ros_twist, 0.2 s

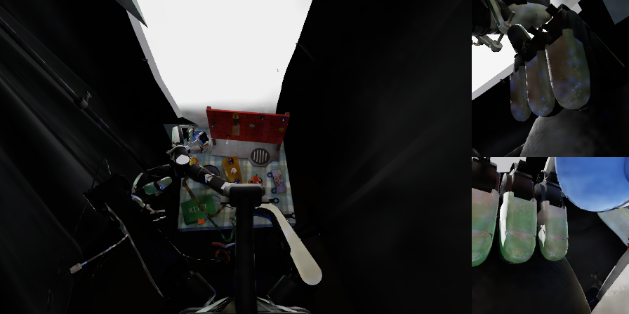R 569 187 123, 33 -41 -85, -77 -64 0, 74, tips 46 127 71, 58 32 86, 27 85 -5, 45 78 -12, 57 81 -32. L 360 282 195, 57 -64 52, 80 28 -52, 72, tips 33 -122 75, 38 -26 84, 18 -76 6, 34 -76 -8, 48 -75 -21. Camera -30 3 1076, 47 2 -88, 1 -100 -1

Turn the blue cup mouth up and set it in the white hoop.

right_twist: {linear: {x: 0.000, y: 0.000, z: 0.000}, angular: {x: 0.00, y: 0.00, z: 0.00}}
right_gripper: {position: 0.036}
right_thumb: {thumb_x: 0.000, thumb_y: 0.000, thumb_z: 0.000}
right_index: {index_x: 0.000, index_y: 0.000, index_z: 0.000}
right_middle: {middle_x: 0.000, middle_y: 0.000, middle_z: 0.000}
right_ring: {ring_x: 0.000, ring_y: 0.000, ring_z: 0.000}
right_little: {little_x: 0.000, little_y: 0.000, little_z: 0.000}
left_twist: {linear: {x: 0.000, y: 0.000, z: 0.000}, angular: {x: 0.00, y: 0.00, z: 0.00}}
left_gripper: {position: 0.078}
left_thumb: {thumb_x: 0.000, thumb_y: 0.000, thumb_z: 0.000}
left_index: {index_x: 0.000, index_y: 0.000, index_z: 0.000}
left_middle: {middle_x: 0.000, middle_y: 0.000, middle_z: 0.000}
left_ring: {ring_x: 0.000, ring_y: 0.000, ring_z: 0.000}
left_little: {little_x: 0.000, little_y: 0.000, little_z: 0.000}
